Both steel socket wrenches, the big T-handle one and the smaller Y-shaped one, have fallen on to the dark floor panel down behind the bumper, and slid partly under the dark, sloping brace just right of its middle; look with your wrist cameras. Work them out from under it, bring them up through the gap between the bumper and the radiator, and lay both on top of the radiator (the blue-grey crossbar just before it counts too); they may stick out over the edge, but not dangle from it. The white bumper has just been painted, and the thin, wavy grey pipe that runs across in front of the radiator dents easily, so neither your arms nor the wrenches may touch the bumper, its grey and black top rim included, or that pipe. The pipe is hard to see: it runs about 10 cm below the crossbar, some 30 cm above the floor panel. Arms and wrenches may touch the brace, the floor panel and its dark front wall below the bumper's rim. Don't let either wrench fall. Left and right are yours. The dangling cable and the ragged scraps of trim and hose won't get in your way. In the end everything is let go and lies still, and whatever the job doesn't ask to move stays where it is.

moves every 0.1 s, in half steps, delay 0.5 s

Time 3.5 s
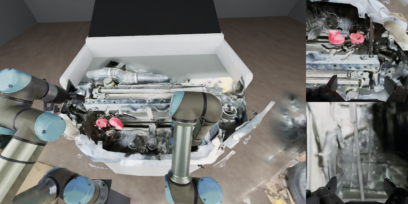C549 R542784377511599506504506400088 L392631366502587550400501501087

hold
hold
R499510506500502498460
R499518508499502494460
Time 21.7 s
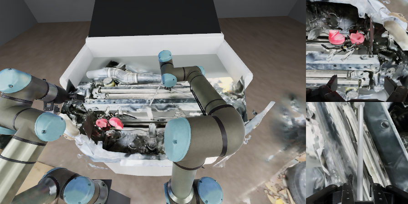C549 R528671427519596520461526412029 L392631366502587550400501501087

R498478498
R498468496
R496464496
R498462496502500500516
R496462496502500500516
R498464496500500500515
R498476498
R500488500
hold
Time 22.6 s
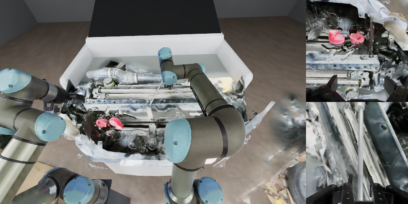C549 R527667427519596520461526412029 L392631366502587550400501501087

hold
hold
R495502494502502500500
R483512476502510502500
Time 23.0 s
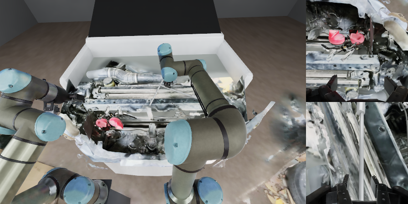C549 R527662426519596520461526412045 L392631366502587550400501501087

R464528447502518504500
R449544421501526506500
R439558400501532506500
R437568384503536506500
R440572370502540504500
R448574365504540504500
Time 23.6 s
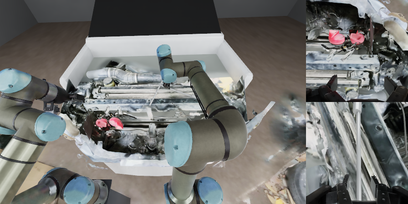C549 R525663424519596520458527413045 L392631366502587550400501501087

R456572366504540504500
R465568375504536504500
R474558390502530502500
R485546415502524500500
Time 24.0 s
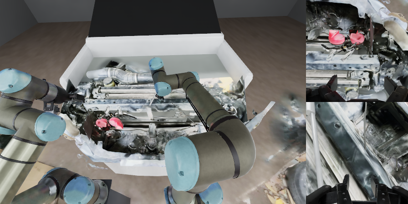C549 R513676402519597517437525426045 L392631366502587550400501501087

R492528447502514500500
R497512476502506500500
R499502494
hold
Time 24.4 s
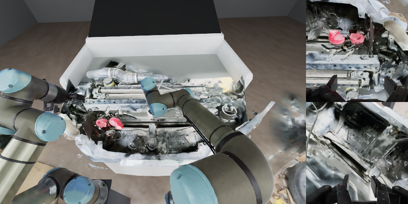C549 R505688379521597514421525444045 L392631366502587550400501501087

hold
hold
R496512502500502500500
R481544514498508502500
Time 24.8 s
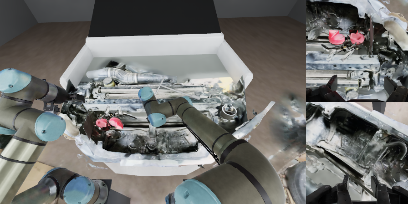C549 R504692372522597513418526449045 L392631366502587550400501501087

R463592528496518504500
R446640538495526507500
R436680537493532509500
R430712525491536509500
R432734505491540507500
R440744484490542503500
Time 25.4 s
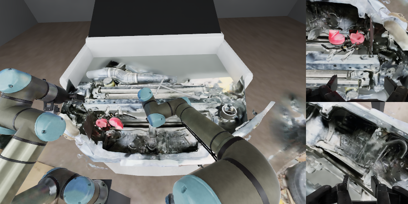C549 R502697374522597512416525451045 L392631366502587550400501501087

R450740465490540503500
R463722452490538501500
R474690444492532501500
R484648447494526499500
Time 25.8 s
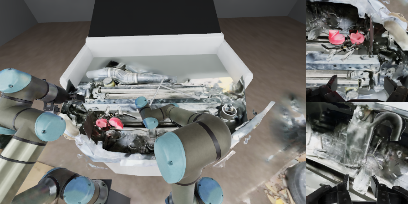C549 R489736379518598503406518472045 L392631366502587550400501501087

R492592463496516500500
R498540482498506500500
R500510496
hold
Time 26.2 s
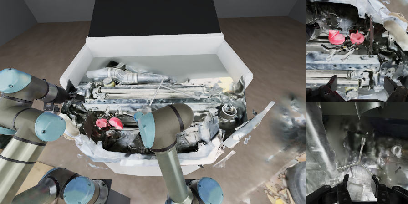C549 R482773373517598494402516492045 L392631366502587550400501501087

hold
hold
hold
hold
